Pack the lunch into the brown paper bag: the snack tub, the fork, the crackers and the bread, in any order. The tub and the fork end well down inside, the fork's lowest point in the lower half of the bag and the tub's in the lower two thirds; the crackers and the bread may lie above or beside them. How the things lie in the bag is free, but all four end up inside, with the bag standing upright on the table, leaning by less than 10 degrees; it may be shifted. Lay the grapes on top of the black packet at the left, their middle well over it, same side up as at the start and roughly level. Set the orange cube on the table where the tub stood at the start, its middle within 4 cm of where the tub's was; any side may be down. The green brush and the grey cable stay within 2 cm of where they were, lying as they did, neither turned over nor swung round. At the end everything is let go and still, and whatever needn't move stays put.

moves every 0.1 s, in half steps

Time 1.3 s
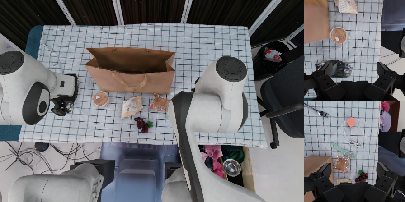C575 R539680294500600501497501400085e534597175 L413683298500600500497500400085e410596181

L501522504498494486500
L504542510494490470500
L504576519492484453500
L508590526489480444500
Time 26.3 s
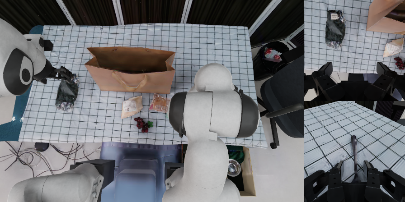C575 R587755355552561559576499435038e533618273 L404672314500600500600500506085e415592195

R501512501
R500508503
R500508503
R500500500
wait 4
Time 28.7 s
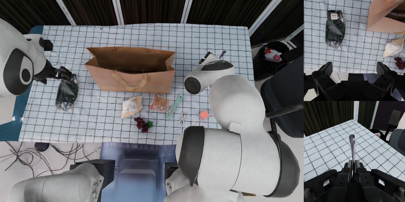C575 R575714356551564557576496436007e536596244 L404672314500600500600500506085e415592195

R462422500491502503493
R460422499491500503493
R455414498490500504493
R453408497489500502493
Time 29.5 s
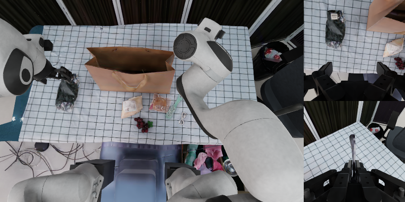C575 R554673356544578545578492437007e543590218 L404672314500600500600500506085e415592195

R419400496472498520493
R408408495471498522493
R389430489467498526493
R379444487462498527493
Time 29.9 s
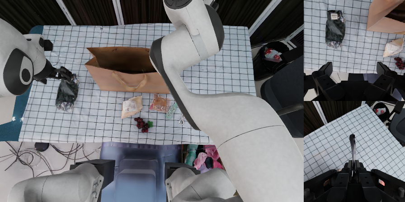C575 R533655353529592527580492440007e540590220 L404672314500600500600500506085e415592195

R372474485462498530493
R369484483464498531493
R368496478464498531493
R368496478462498533493
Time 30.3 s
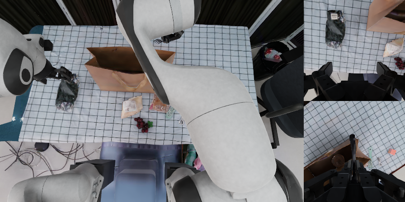C575 R505653348507600501582495443007e530592232 L404672314500600500600500506085e415592195

R369496483463496534493
R373498481465496533493
R404496485472498526493
R428496490480500519493
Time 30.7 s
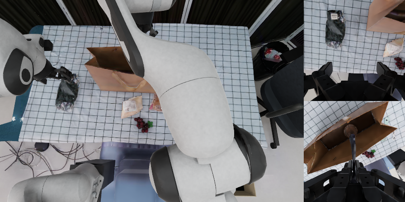C575 R482653344487597478584499445007e521598244 L404672314500600500600500506085e415592195

R468496497491500511493
R489496500
hold
hold
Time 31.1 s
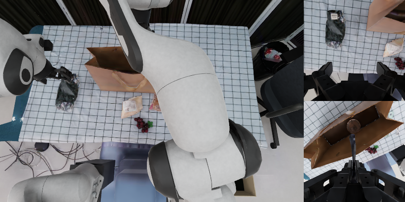C575 R480652344484596476584500445007e520599246 L404672314500600500600500506085e415592195

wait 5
R501524501
R504548502
R510578502504502496493
R513588499507502493493
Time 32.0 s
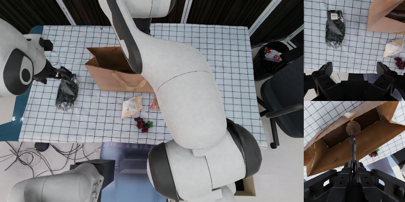C575 R481664345485596477584499445007e520598245 L404672314500600500600500506085e415592195

R514594495509502492493
R516596496509502492493
R518600499510502490493
R517598498510500490493
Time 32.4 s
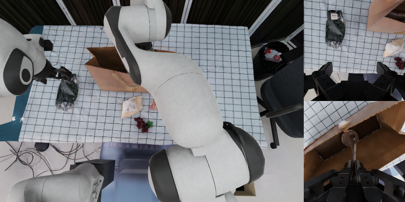C575 R484684345491598482583497444007e521597243 L404672314500600500600500506085e415592195

R516596499510500490493
R516596499509502492493
R516598499509502492493
R516598499510502490493
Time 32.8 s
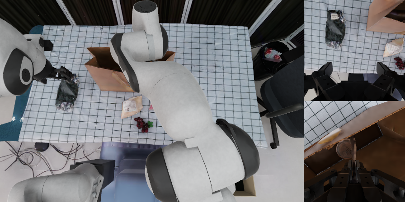C575 R488705345497599488582496443007e519598244 L404672314500600500600500506085e415592195

R514592501510502490493
R513586499509500492493
R510564502506500495493
R506546500
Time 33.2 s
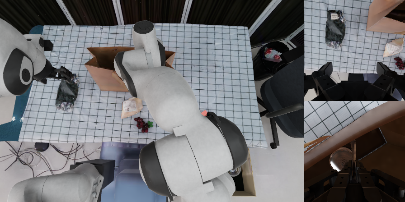C575 R490721345502600493582494442007e516601248 L404672314500600500600500506085e415592195

R501530501
R500528500
R500518500501500501532
R499504499501500501532
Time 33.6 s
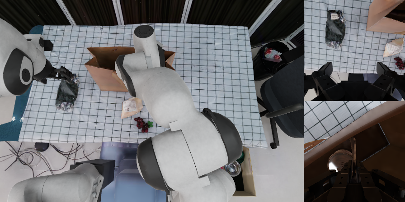C575 R490726345502600494581495442013e514603250 L404672314500600500600500506085e415592195

R499494499500500500530
R500496497500500500521
R500500497500500500512
hold
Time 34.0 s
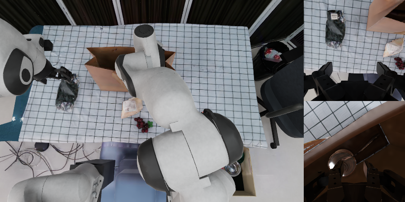C575 R490726345502600494581495442038e515602250 L404672314500600500600500506085e415592195

hold
hold
hold
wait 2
R492470500503492500500
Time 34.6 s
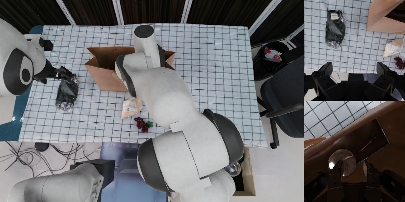C575 R490725345502600494582495443038e515602248 L404672314500600500600500506085e415592195

R482438501503484500500
R467394500503474503500
R465376500503468503500
R462370503503468503500
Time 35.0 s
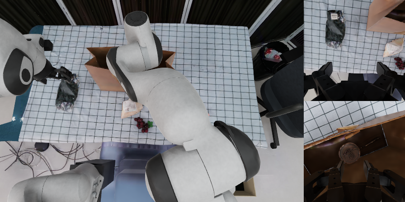C575 R483703345500600498592499461038e520597241 L404672314500600500600500506085e415592195

R462374500504468502500
R466378499516480491500
R472378493529492478500
R507416455538498470500
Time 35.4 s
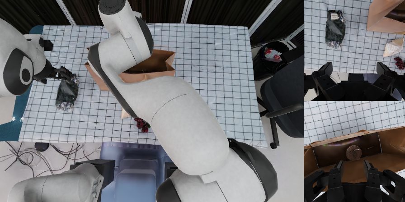C575 R477676344510598515596495472038e526593230 L404672314500600500600500506085e415592195

R544454427539502472500
R583498404538504476540
R590510400536504480540
R589530398533502483540
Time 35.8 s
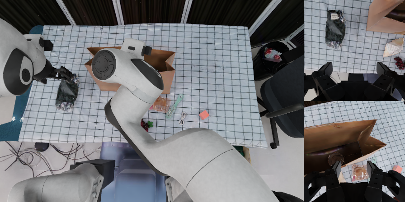C575 R492674325527588539593486467055e542590207 L404672314500600500600500506085e415592195

R586546404532502484535
R568582426527502491526
R551606447523500495517
R526630478515500502507
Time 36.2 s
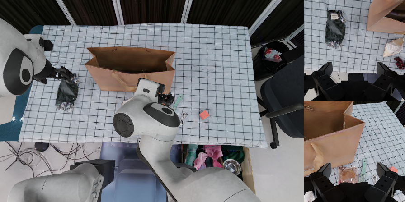C575 R505693310533577554592487464085e548592194 L404672314500600500600500506085e415592195

R513632496511500506500
R498628513505498509500
R498624513504500510500
R498610513502500511500
